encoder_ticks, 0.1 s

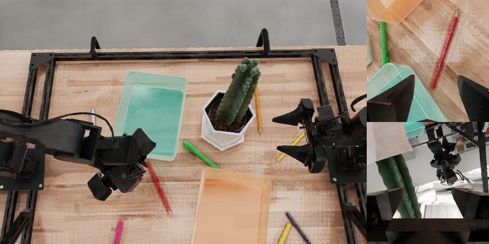R joints -11 2 1 0 -9 16, 23 -219 200, 5 100 -3, -96 6 28, 80. L joints -2 81 54 -34 -2 44, -43 126 133, -3 -47 -88, -62 70 -35, 42. Camera -269 21 980, 39 -1 -92, -2 -100 0
1920,2069,2060,2044,1945,2234,80,2025,2966,2661,1655,2023,2544,42

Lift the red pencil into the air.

1920,2069,2060,2044,1945,2234,80,2013,3181,2865,1487,2024,2636,40
